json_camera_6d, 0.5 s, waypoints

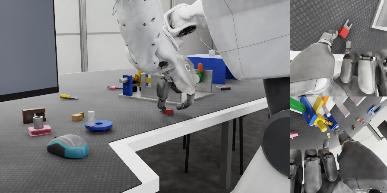R -18 -136 1277, -30 93 -22, 79 12 -60, 30, tips -52 -77 196, -49 -114 196, -28 -79 94, -8 -80 88, 11 -86 81. L 72 29 993, -24 63 74, 92 -9 38, 34, tips -51 77 191, -50 122 192, -26 85 90, -5 87 85, 13 92 75. Camera 251, 0 -98 -20
{"right": {"position": [-0.018, -0.136, 1.277], "rotation": [0.531, 0.351, 0.771, 0.792, 0.117, -0.599], "gripper": 0.030, "thumb": [-0.052, -0.077, 0.196], "index": [-0.049, -0.114, 0.196], "middle": [-0.028, -0.079, 0.094], "ring": [-0.008, -0.080, 0.088], "little": [0.011, -0.086, 0.081]}, "left": {"position": [0.072, 0.029, 0.993], "rotation": [-0.303, -0.775, 0.555, 0.922, -0.091, 0.377], "gripper": 0.034, "thumb": [-0.051, 0.077, 0.191], "index": [-0.050, 0.122, 0.192], "middle": [-0.026, 0.085, 0.090], "ring": [-0.005, 0.087, 0.085], "little": [0.013, 0.092, 0.075]}}

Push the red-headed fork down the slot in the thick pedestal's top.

{"right": {"position": [-0.018, -0.136, 1.277], "rotation": [0.532, 0.351, 0.770, 0.792, 0.117, -0.600], "gripper": 0.031, "thumb": [-0.052, -0.077, 0.196], "index": [-0.049, -0.114, 0.196], "middle": [-0.028, -0.079, 0.094], "ring": [-0.008, -0.080, 0.088], "little": [0.011, -0.086, 0.081]}, "left": {"position": [0.068, 0.039, 1.005], "rotation": [-0.304, -0.775, 0.554, 0.922, -0.092, 0.377], "gripper": 0.037, "thumb": [-0.051, 0.077, 0.191], "index": [-0.049, 0.121, 0.192], "middle": [-0.026, 0.085, 0.090], "ring": [-0.005, 0.087, 0.085], "little": [0.013, 0.092, 0.075]}}
